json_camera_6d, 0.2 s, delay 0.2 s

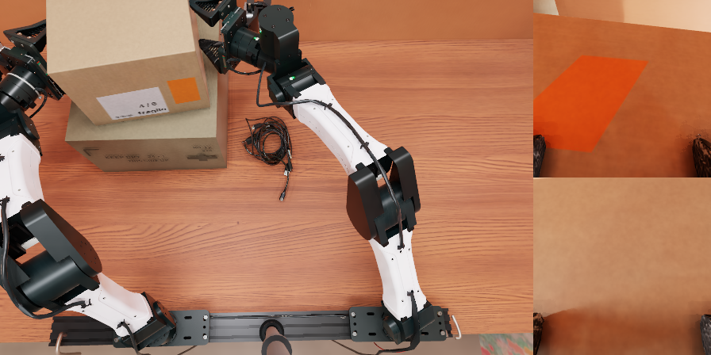R -128 -292 743, -87 -45 22, 2 41 91, 92. L -380 -248 720, 42 -82 39, -3 -44 -90, 92. Camera 919, 1 -33 -94
{"right": {"position": [-0.128, -0.292, 0.743], "rotation": [0.498, -0.793, 0.351, 0.016, 0.413, 0.910], "gripper": 0.092}, "left": {"position": [-0.380, -0.248, 0.720], "rotation": [-0.907, -0.367, 0.209, -0.027, -0.444, -0.896], "gripper": 0.092}}

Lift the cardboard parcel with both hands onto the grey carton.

{"right": {"position": [-0.150, -0.270, 0.743], "rotation": [0.434, -0.823, 0.366, 0.023, 0.416, 0.909], "gripper": 0.092}, "left": {"position": [-0.350, -0.240, 0.722], "rotation": [-0.861, -0.441, 0.252, -0.031, -0.449, -0.893], "gripper": 0.092}}
